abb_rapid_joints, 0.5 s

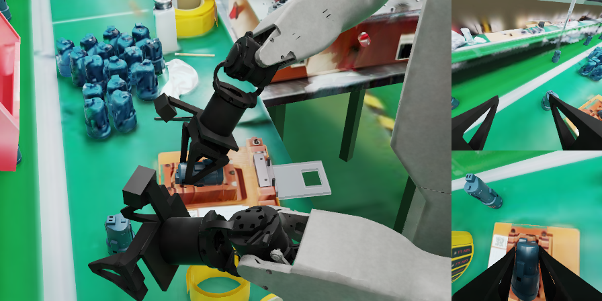R joints -29 -43 69 113 -84 -36 -39, 440 6 54, 37 43 -82, 51 -83 -21, 39. L joints -31 4 2 -126 4 27 0, 447 238 143, 93 -1 -37, -1 -100 0, 89. Camera 149 657 755, 24 -69 -68, -94 -33 0
T_ROB_R: MoveAbsJ [-28.6,-42.6,68.9,112.8,-84.4,-36.3,-38.8], vmax, fine, tool0;
T_ROB_R: g_MoveTo 39.4;
T_ROB_L: MoveAbsJ [-30.9,3.7,1.8,-126.3,4.0,27.1,-0.1], vmax, fine, tool0;
T_ROB_L: g_MoveTo 89.3;

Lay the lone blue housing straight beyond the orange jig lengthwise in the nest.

T_ROB_R: MoveAbsJ [-29.9,-42.0,70.3,112.1,-84.6,-35.2,-38.9], vmax, fine, tool0;
T_ROB_R: g_MoveTo 35.1;
T_ROB_L: MoveAbsJ [-31.0,3.6,1.7,-126.2,3.9,26.8,-0.2], vmax, fine, tool0;
